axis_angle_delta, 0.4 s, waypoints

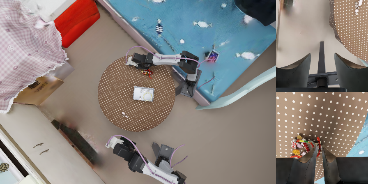R 365 -284 35, 28 0 -96, 26 -96 7, 11. L 280 270 222, 46 -7 -89, -13 -99 1, 49. Camera 272 69 1405, 5 -11 -99, -93 -36 -1

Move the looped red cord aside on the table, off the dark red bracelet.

right position: 0.0 -0.1 0.0; rotation: -0.22 0.85 -0.48 0.5; gripper: 0.0
left position: 0.0 0.0 0.0; gripper: 5.0
